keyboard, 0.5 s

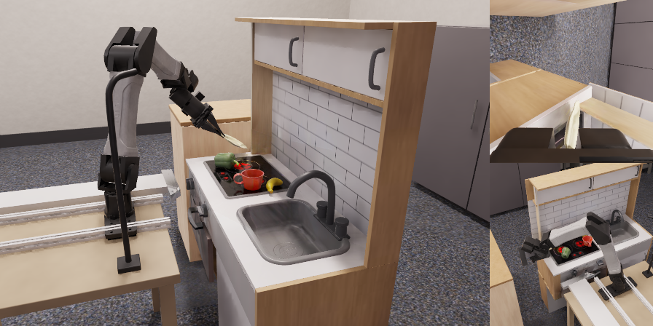R -75 361 1200, 70 71 13, 69 -71 14, 2. Camera 491, 0 36 93, 100 0 0

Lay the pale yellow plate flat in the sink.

> f1 w1 x2
